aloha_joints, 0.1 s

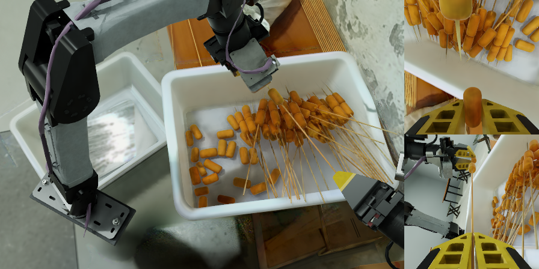R joints 14 52 17 17 -55 52, 211 -116 197, 32 93 -17, 31 -28 -91, 2. L joints -24 105 96 -65 11 99, 358 120 176, 17 -28 -95, -80 52 -30, 14. Camera -78 -16 802, 38 21 -90, 47 -88 0
[-0.410, 1.833, 1.669, -1.132, 0.187, 1.727, 0.15, 0.247, 0.907, 0.303, 0.295, -0.968, 0.915, 0.02]

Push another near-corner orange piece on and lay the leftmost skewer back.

[-0.415, 1.798, 1.644, -1.079, 0.194, 1.708, 0.10, 0.247, 0.909, 0.303, 0.295, -0.968, 0.915, 0.01]
